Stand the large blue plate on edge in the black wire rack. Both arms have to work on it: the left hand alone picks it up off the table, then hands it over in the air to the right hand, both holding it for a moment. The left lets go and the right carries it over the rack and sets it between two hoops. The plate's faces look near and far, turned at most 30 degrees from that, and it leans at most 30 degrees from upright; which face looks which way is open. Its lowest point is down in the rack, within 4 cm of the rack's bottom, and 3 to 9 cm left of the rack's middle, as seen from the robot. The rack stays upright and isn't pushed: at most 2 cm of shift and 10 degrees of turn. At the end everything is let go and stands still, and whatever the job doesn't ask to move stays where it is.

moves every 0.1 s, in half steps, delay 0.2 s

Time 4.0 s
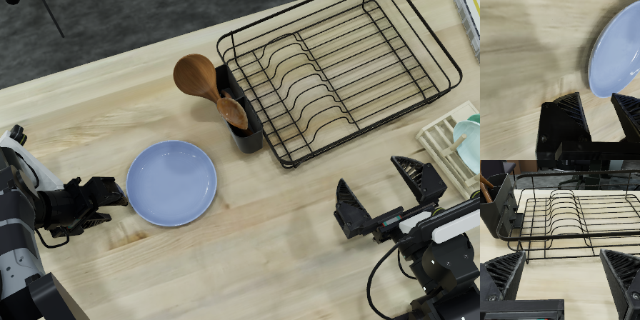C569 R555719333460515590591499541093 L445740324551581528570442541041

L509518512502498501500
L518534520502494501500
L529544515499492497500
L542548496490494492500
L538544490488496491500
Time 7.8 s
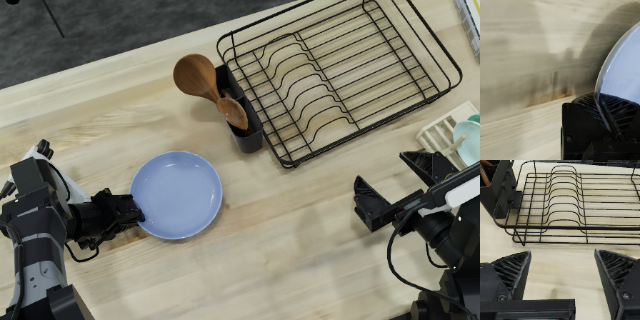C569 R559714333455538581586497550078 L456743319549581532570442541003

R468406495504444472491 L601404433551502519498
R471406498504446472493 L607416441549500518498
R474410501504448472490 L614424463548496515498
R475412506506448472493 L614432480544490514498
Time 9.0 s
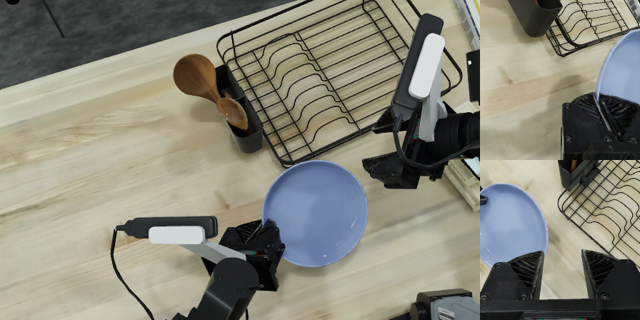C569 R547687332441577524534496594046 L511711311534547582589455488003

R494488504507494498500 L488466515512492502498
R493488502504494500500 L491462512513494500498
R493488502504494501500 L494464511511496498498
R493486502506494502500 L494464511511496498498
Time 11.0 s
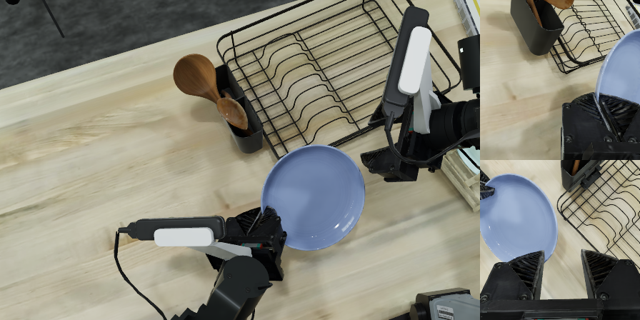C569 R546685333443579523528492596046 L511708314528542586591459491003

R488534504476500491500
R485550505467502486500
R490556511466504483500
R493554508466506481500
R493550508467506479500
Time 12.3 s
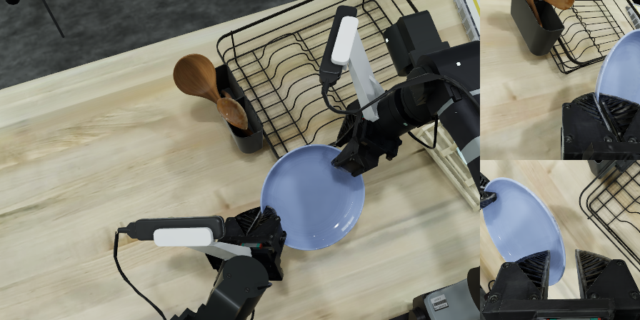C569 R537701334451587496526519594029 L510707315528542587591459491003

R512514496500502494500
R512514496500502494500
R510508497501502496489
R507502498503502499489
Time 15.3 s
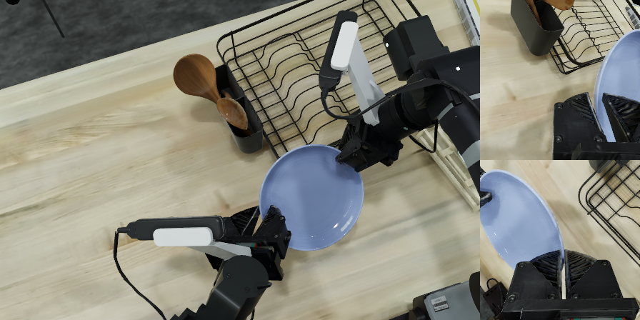C569 R538702333452588496528519594003 L510707315528541587591459491029

R506502502 L501508498
R506502502 L501508498
R515492533511498498497 L494496476
R525482567523496500497 L486486457
R533466608544490503497 L481472436
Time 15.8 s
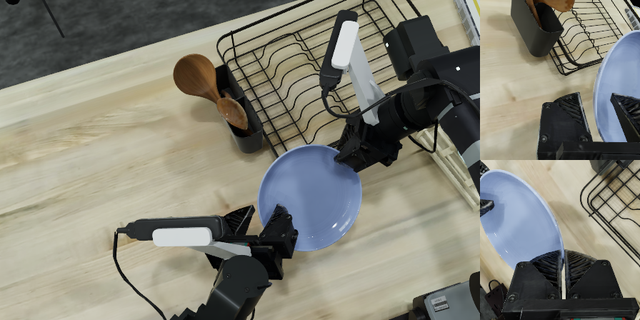C569 R538702333451587496527519594003 L510707314527542587591459491040

R535458632560486505497 L479466428
R529452641568482506497 L481470436
R524448637566480505497 L481474446
R512450636566478505497 L487480465
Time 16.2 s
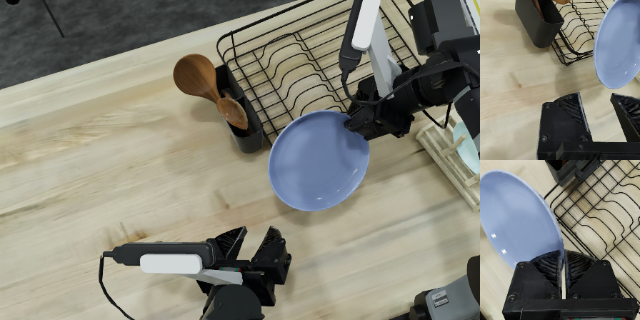C569 R542697349449585515526499597003 L507702304528542586591460490040

R505452638566478507497 L489486477
R495464637564478506497 L493494489
R488476636563478508497 L498500495
R483514611553482507497
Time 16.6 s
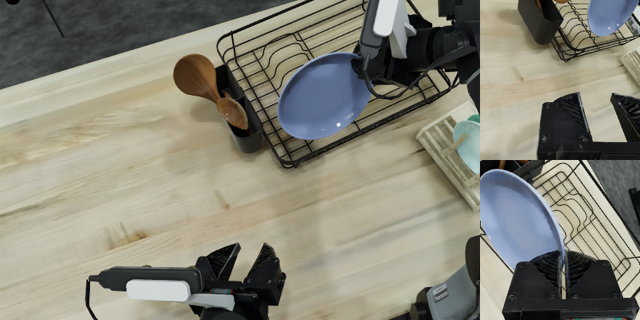C569 R545689373443572541519463591003 L505699298527541587591459490040

R481556580538486506497 L503504497
R486586539513490500497 L503504497
R491588518 L503506497
R497556509 L503504499
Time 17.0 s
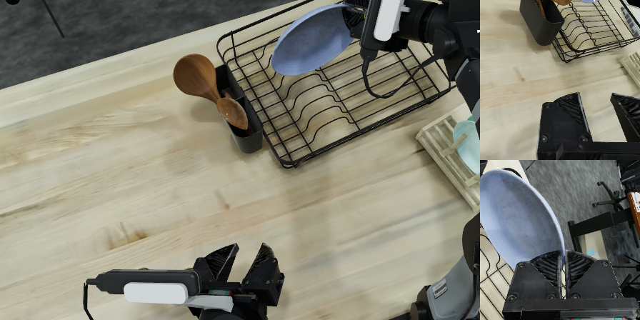C569 R542689392436552557515436575003 L504698297527541587591459491040

R497528508 L503504499
R498514506
R500514506
R500514504
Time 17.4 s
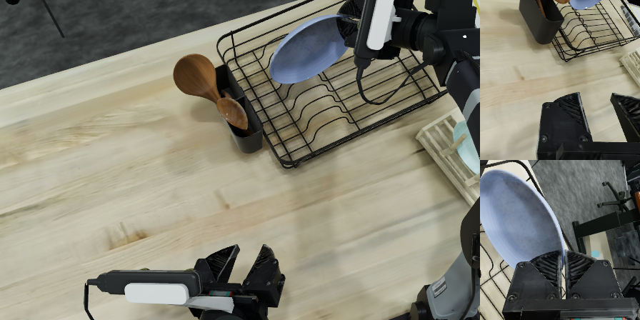C569 R541696394436553555514437576003 L504699297527541587591459491040

R500514504
R500514504
R500512504
R499508502
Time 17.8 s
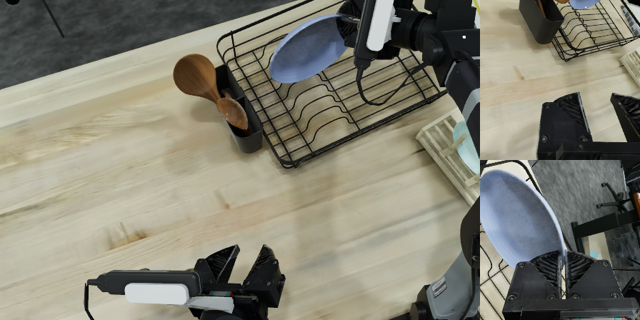C569 R541697394436553555513436576003 L504699297527541587591459491040

hold
hold
hold
hold
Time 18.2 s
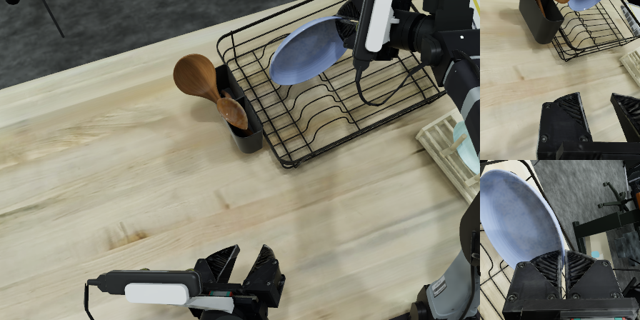C569 R541698394436553555513437576003 L504699297527541587591459491040

R507520494506500502497
R510542489510498502497
R512554474
R514532473
R513498483506500500497
R509488488506500500497
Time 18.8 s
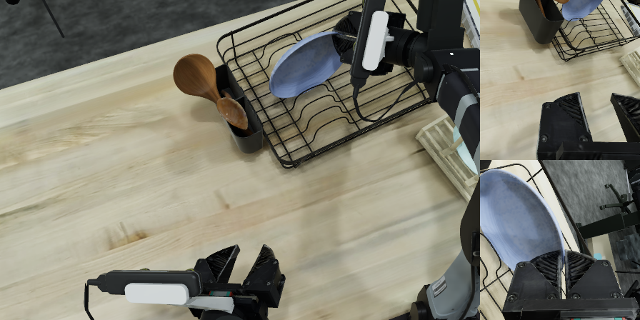C569 R542710393434552554512436576003 L504699297527541587591459491040

R505482491506500500497
R505484491506500500497
R504486495504500500497
R502486501503500497497
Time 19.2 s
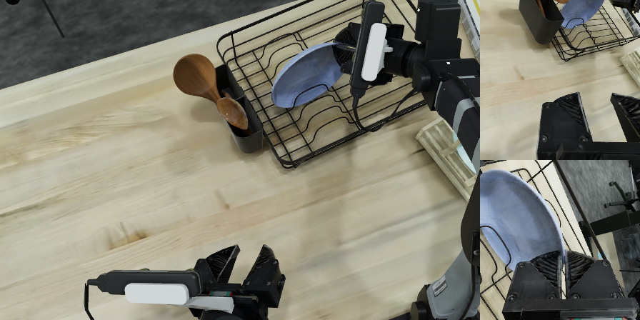C569 R542715391435554553512437577003 L504699297527541587591459491040

R503490503501500496497
R500494506498500495497
R498496510494502493497
R498500516490502492497
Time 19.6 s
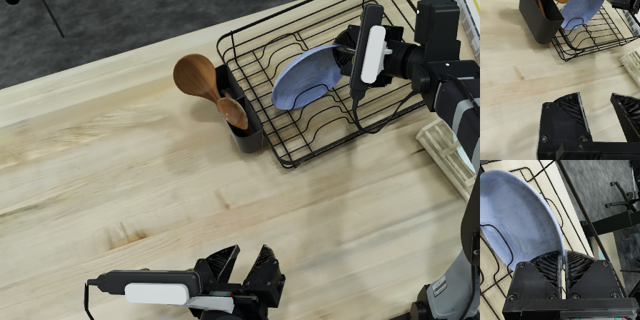C569 R542715391435554553511438577003 L504699297527541587591459491040

R500502517490502492497
R499500515496502492497
R498498510500502494497
R499498508
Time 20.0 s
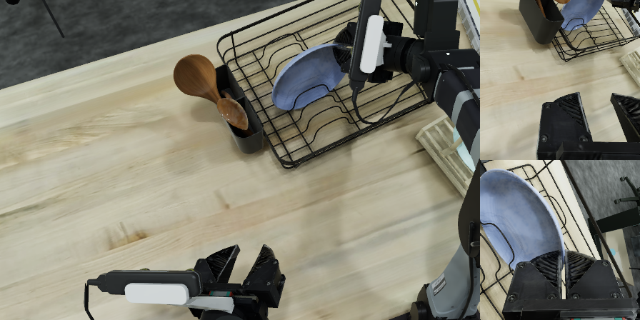C569 R543716392436558550510442581003 L504699297527541587591459491040

R497496508
R497496508
R497496508
R497496508
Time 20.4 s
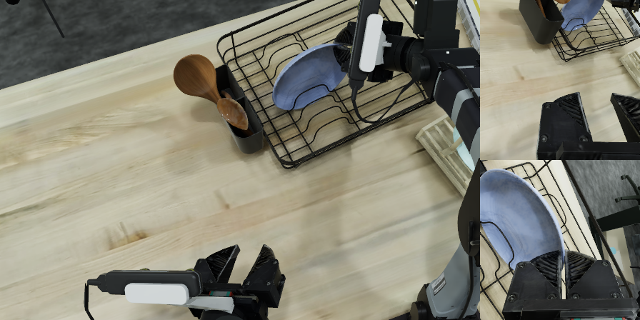C569 R543716392436559550510442581003 L504699297527541587591459491040

R498496506
R500496504
R501496503
R501498503
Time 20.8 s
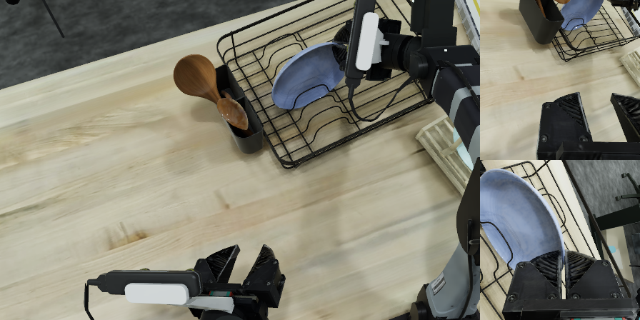C569 R542716393437560550509442581003 L504699297527541587591459491040

R501498503
R502498501
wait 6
R502498501500500500537
R502498501500500500537
R502498501500500500523
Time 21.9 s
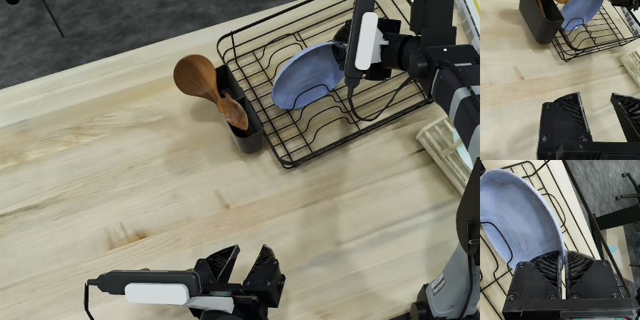C569 R542716393438560550509442581010 L504699297527541587591459491040

hold
hold
hold
R512488491
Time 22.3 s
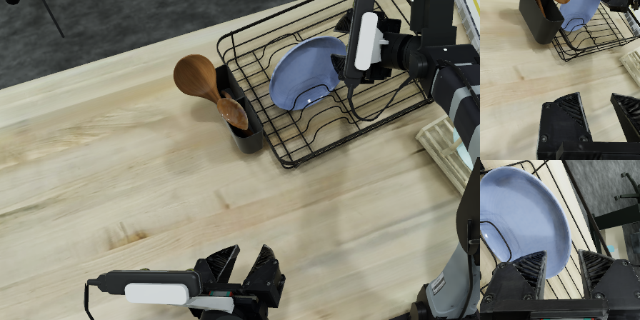C569 R542716393438560550509441580039 L504699297527541587591459491040

R521478482
R532454471
R544426467506500502500
R548386462513498505500
R544360461517496506500
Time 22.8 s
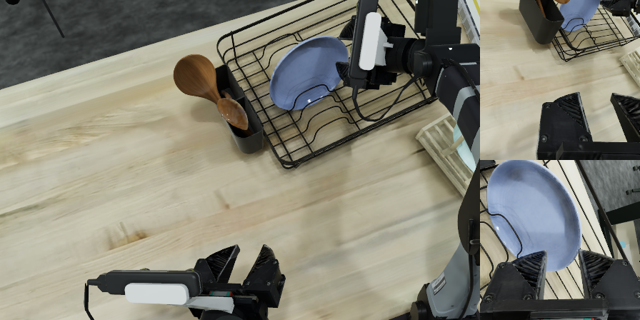C569 R546718390439564547509447584039 L504699297527541587591459491040

R526386471517494506500
R506426485516492504500
R494466487509492503500
R494484487505494504500
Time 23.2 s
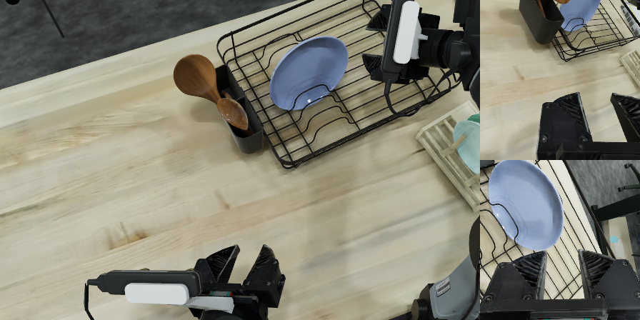C569 R554703386440562550510444582039 L504699297527541587591459491040

R493484489504496506500
R493484489502496505500
R495486490
R499488491
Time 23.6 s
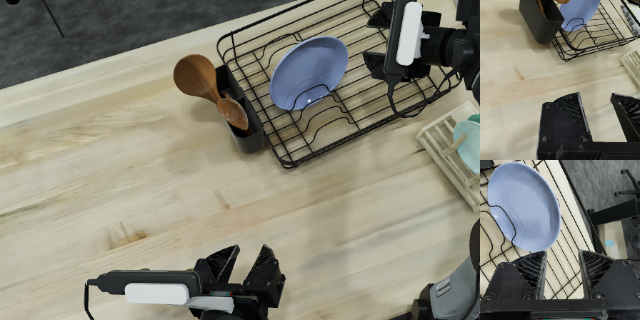C569 R553701385438561550508443581039 L504699297527541587591459491040

R500490494
R501498496
R499504497
R501508498
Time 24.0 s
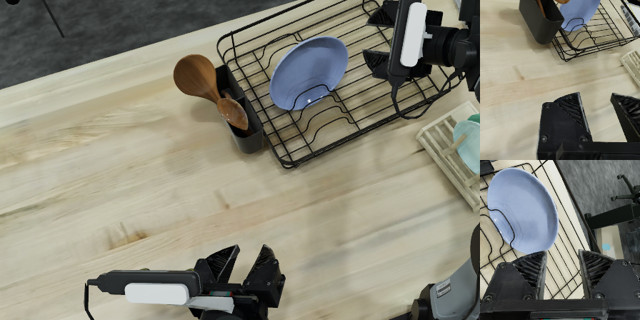C569 R553699385437559550508441580039 L504699297527541587591459491040

R501508498
R501506498
R501506498
R500506500
R500506500
R500506500
R500506500
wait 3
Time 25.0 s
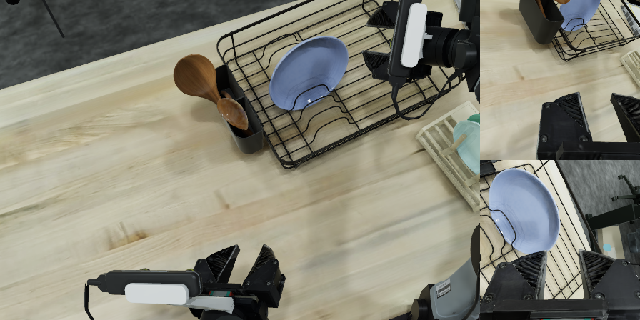C569 R553699384437559550508442581039 L504699297527541587591459491040

hold
hold
hold
hold
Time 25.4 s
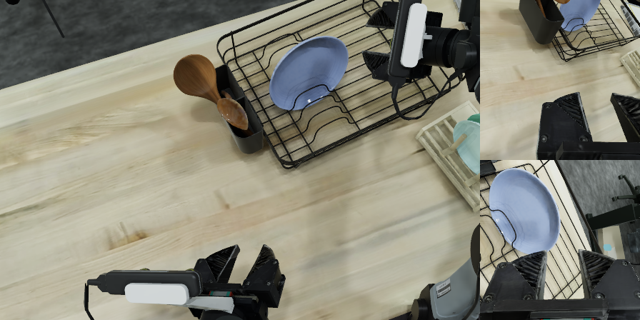C569 R553699384437559550508442581039 L504699297527541587591459491040

hold
hold
hold
hold
